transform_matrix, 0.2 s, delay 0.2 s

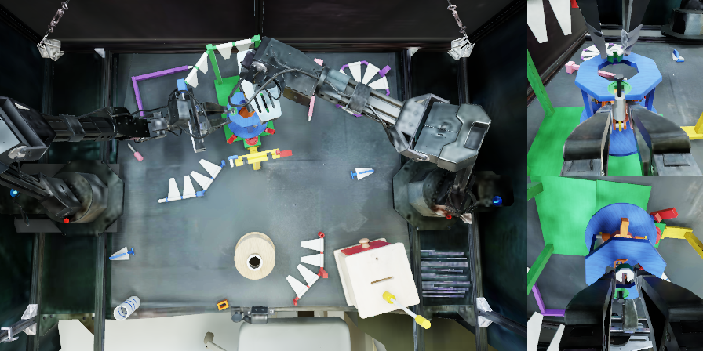R 212 17 162, -3 10 -99, -95 -32 0, 17. L 200 66 116, 19 -97 -14, -98 -19 0, 11. Camera -20 6 857, 9 -2 -100, -1 -100 2
right matrix: 0.320 -0.947 -0.031 0.212 -0.941 -0.321 0.103 0.017 -0.107 -0.003 -0.994 0.162; gripper: 0.017
left matrix: 0.023 -0.981 0.193 0.200 -0.133 -0.195 -0.972 0.066 0.991 -0.003 -0.135 0.116; gripper: 0.011

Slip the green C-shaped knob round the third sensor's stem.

right matrix: 0.271 -0.962 -0.019 0.210 -0.954 -0.271 0.131 0.027 -0.131 -0.017 -0.991 0.171; gripper: 0.000
left matrix: 0.024 -0.981 0.193 0.200 -0.132 -0.195 -0.972 0.066 0.991 -0.002 -0.135 0.116; gripper: 0.000
